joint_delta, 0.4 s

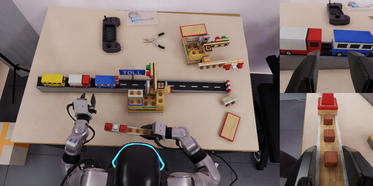R joints -18 -48 22 -25 33 20 51, 199 -10 81, 4 95 -31, 100 -6 -5, 31. L joints -10 40 19 -36 -54 49 20, 332 233 144, 97 1 -26, 2 -100 0, 36. Camera 49 -6 985, 34 2 -94, 6 -100 0

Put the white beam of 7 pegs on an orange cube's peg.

R456475394440655642431469 L500500500500500500500501
